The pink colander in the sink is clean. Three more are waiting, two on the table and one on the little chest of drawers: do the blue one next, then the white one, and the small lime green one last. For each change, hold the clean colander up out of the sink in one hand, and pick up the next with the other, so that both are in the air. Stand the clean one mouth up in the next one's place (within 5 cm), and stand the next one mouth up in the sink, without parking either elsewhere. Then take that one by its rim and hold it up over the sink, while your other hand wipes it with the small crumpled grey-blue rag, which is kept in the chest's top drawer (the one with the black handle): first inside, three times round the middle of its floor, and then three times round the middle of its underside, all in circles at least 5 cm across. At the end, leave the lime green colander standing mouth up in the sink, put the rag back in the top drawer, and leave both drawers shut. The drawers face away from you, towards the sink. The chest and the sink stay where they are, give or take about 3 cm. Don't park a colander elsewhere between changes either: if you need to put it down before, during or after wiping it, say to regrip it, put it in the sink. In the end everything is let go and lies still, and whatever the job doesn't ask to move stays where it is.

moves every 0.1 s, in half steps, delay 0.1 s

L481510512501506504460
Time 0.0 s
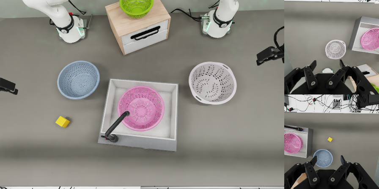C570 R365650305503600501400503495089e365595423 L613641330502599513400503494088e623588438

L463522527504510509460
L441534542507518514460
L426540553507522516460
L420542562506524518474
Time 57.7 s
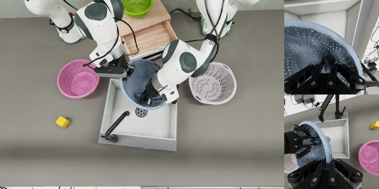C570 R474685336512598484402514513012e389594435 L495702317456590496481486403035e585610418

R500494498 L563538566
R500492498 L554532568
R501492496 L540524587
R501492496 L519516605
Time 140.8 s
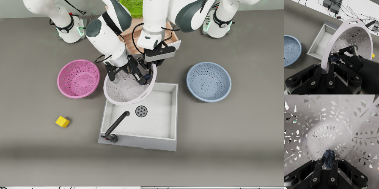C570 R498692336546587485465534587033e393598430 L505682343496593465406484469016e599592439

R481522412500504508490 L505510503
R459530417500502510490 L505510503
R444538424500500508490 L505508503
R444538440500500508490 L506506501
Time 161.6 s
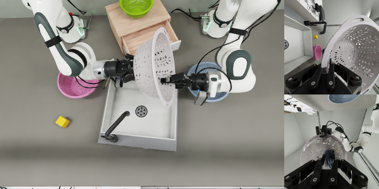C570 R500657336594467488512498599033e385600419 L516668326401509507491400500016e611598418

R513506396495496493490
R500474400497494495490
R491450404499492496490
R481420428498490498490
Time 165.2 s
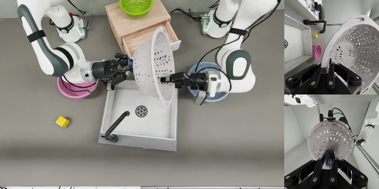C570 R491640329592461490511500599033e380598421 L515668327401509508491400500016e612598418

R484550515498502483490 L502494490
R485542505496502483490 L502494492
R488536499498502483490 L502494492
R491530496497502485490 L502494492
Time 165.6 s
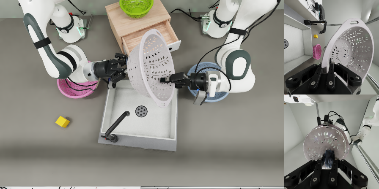C570 R488648335590457490510499599033e380599419 L515669327401509508491400500015e611598418

R493526494497500487490 L502494492
R495522495497500487490 L502492492
R493520494497502487490 L502494492
R493520494496502489490 L501494494
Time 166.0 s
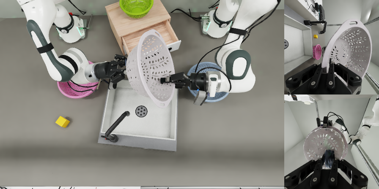C570 R487652336588454491510499599033e381601417 L516668326401509508491400500015e612598418

R493520494498502489490 L501496496
R494516492498502489490
R496512491498502489490
R498508489498502491490
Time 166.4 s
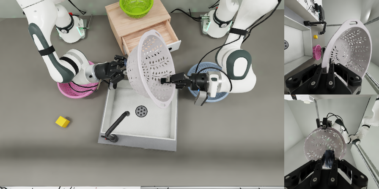C570 R486654337587452491510500599033e381602415 L516668325401509508491400500015e612598418

R501506488498502491490
R501504488498502491490
R501504488498502491490
R501506486499502494490
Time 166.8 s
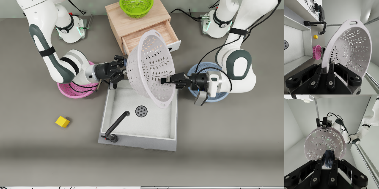C570 R486654337586451491511500599033e382602414 L516668325401509508491400500015e612598418

R503506486
R505502489
R506498493
R505496497
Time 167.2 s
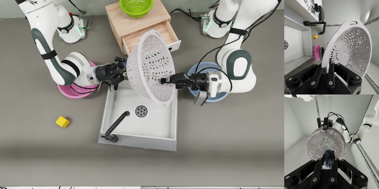C570 R485655336585449490511500599033e382604412 L516668325401508507492400500015e612598418

R502496500
hold
hold
hold
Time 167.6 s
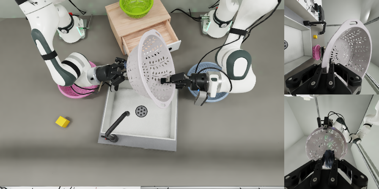C570 R486655335585448490511500599033e382604412 L516668325401508508492400500015e612598418

hold
R478514505
R457528509500498502490
R461540526487490511490 L510510500501498494490
R473548545475482521490 L521518499501494486490
R495548560465476527490 L541536499504488472490
R512542564461474528490 L558550505507482459490
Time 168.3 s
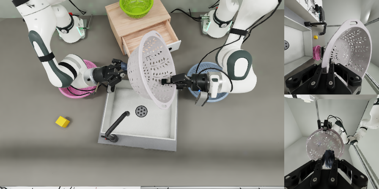C570 R482660338588452496508506599032e381605411 L517669324401510506490400499015e612598418

R523538563458472530490 L570556518509480451490
R529540562458472533490 L577552530508480446490
R532544558457472535490 L577548540508480445490
R529544560455472537490 L576548546508480445490
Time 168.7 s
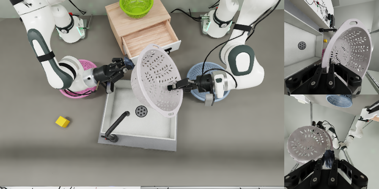C570 R484665346592465515494525597032e381605411 L525678321405530496470405493015e613595423

R527542560455472537490 L570548555508480445490
R524540559455472537490 L566550560508480446490
R519538560455474537490 L560550569506480446490
R517536559455474537490 L555548574506480446490
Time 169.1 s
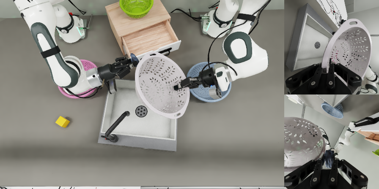C570 R490671354593484532477542588032e383604413 L534686324416554489448416483015e614591432

R515534561455474537490 L549546583506480446490
R513534558455474537490 L544542588504480446490
R510534558453474534490 L541540589504480448490
R508534557453474534490 L539538589501480449490
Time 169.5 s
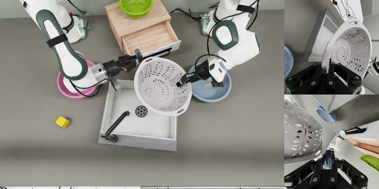C570 R494676363589507545459553574032e385602417 L540696333435574485431434471015e615588440

R506534555453474534490 L536528578500484457490
R504534554453476534490 L532518565498486465490
R503530552453476534490 L527504543495492476490
R503528552453476534490 L521492525491496486490
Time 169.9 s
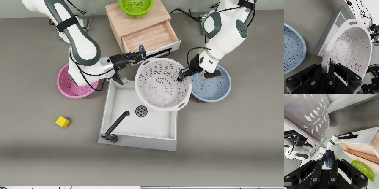C570 R498682372580530552441560555032e387599422 L543702343453587484422451462015e615586445

R501526551455476535490 L517486514490500491490
R501524551455476535490 L514484511489502493490
R501522551457478535490 L512482511491502494490
R501520549457478535490 L512482511491502494490
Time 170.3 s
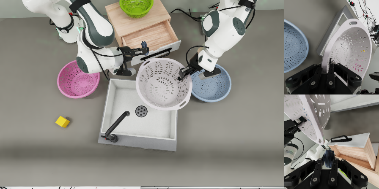C570 R500687380566553553427560532032e388597428 L544703344456588483421453460015e616586447

R501518549457480535490 L510482510493502494490
R500516547458480533490 L506486510495502497490
R500514547458480533490 L505494505
R498514547456480533490
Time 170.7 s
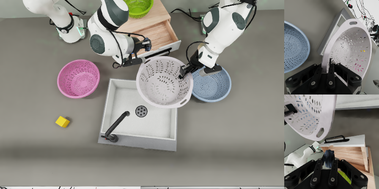C570 R503691389550572548415552510032e390595434 L545701346457588481420453463015e617586449

R498512547456480533490 L502504498
R498512545456480531490 L499506496
R498510545456480531490 L497504493
R499508541454480531490 L497504493
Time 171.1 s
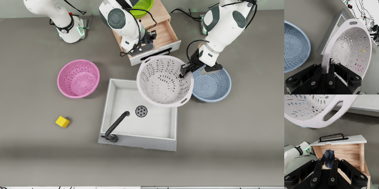C570 R505695399531588536408537489032e391594439 L545701346458588480420453463015e618585451

R501506539454480531490 L497504493
R503504540455482529490 L497504493
R506514536455482527490 L497504493
R507526534455482527490 L497504495
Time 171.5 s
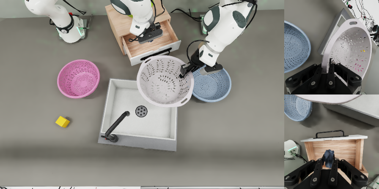C570 R506698408513597520406519471032e394594443 L545701346458588480420453463015e618585450

R508550520464486523490 L497504495
R506572508474490517490 L495502495
R506572491481496510490 L495500495
R505582477487498505490 L495498495
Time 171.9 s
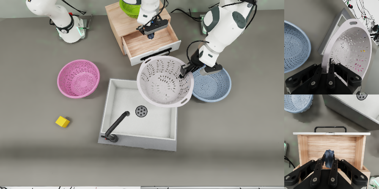C570 R506705416502600506408504461032e398596445 L545701346458589481420454463015e618585450

R502586474489500504490 L497498495
R499566477489502502490
R497564479489502502490
R497560479489502502490
